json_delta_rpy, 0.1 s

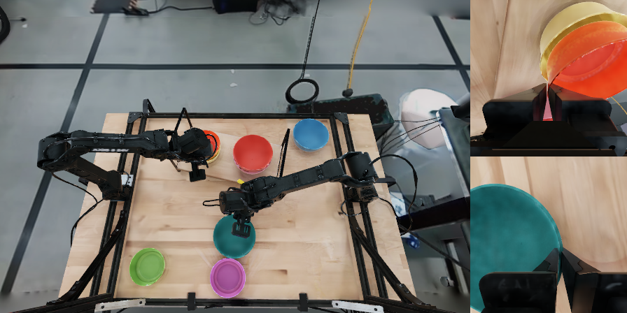R -92 -3 71, -11 29 -95, 97 -17 -17, 2. L 112 118 124, 28 -46 -84, 96 17 22, 2. Camera -255 4 932, 42 1 -91, 1 -100 0

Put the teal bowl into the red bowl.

{"right": {"grip": 0.00}, "left": {"position": {"x": 0.3, "y": 0.2, "z": -4.5}, "grip": 0.00}}
